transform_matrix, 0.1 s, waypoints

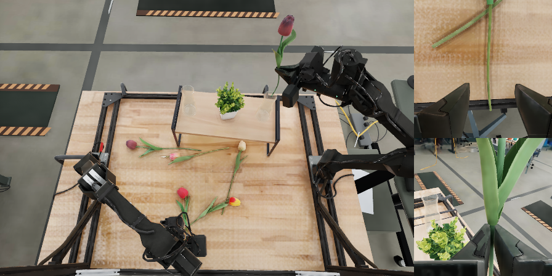R 187 -200 424, 58 76 -29, 81 -57 14, 3. L -287 89 96, 0 -14 -99, 3 -99 14, 39. Camera -310 14 1014, 42 -1 -91, 1 -100 1
right matrix: 0.060 0.811 0.582 0.187 0.314 -0.569 0.760 -0.200 0.947 0.138 -0.289 0.424; gripper: 0.003
left matrix: 0.999 0.033 0.000 -0.287 0.032 -0.989 -0.142 0.089 -0.005 0.142 -0.990 0.096; gripper: 0.039

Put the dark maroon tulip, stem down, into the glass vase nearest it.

right matrix: 0.059 0.806 0.589 0.187 0.298 -0.578 0.760 -0.191 0.953 0.131 -0.275 0.374; gripper: 0.000
left matrix: 1.000 0.031 0.006 -0.290 0.031 -0.990 -0.140 0.080 0.002 0.141 -0.990 0.031; gripper: 0.025
